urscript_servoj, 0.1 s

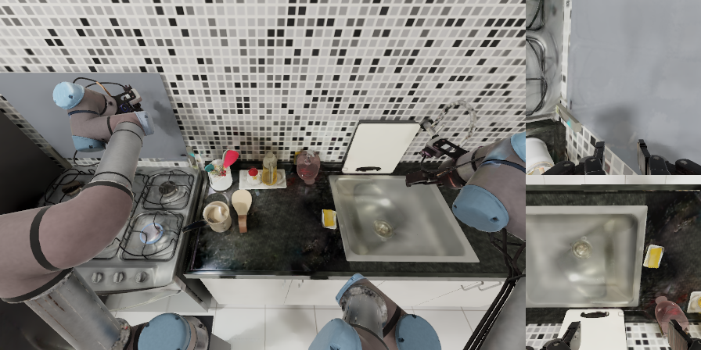R joints 45 -126 111 -95 -71 -41, 373 -397 451, 45 0 -89, 0 100 1, 87. L joints 105 -70 80 -136 -112 96, 725 560 409, 63 -23 -74, 78 12 62, 37. Camera -49 71 1006, 63 1 -78, 1 -100 0
servoj([0.7822, -2.1967, 1.9457, -1.6516, -1.2469, -0.7212]) # right
rq_move(1) # right
servoj([1.8354, -1.2174, 1.3899, -2.3814, -1.9543, 1.6787]) # left
rq_move(148) # left

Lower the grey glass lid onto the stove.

servoj([1.8817, -1.2395, 1.3677, -2.5444, -1.8645, 1.7452]) # left
rq_move(150) # left
